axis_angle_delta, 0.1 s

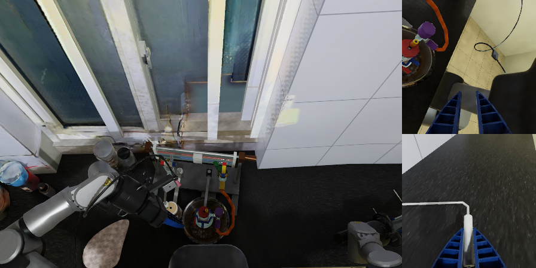R 288 -759 58, 28 -83 -47, -94 -34 3, 12. L 249 57 316, -32 -72 -62, -63 -32 70, 19. Camera 45 -24 1316, 45 1 -89, -1 -100 -2

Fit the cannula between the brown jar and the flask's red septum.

right position: 0.8 0.7 -0.2; rotation: 0.46 0.35 0.81 3.1; gripper: 0.0
left position: 0.0 0.0 0.0; rotation: 0.09 -0.52 0.85 0.2; gripper: 2.0
